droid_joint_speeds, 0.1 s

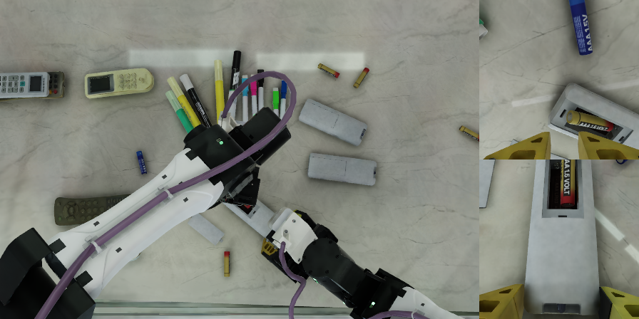R joints 55 83 13 29 3 4, 186 -59 14, 47 58 -67, 77 -64 -1, 44. L joints -47 115 87 -61 -2 -36, 263 28 61, 3 0 -100, -19 -98 -1, 16. Camera 151 -1 847, 20 1 -98, 0 -100 -1

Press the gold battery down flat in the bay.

[0.00, 0.00, 0.00, 0.00, 0.00, 0.00, 0.64, 0.02, 0.11, -0.18, 0.24, 0.04, 0.67, 0.83]
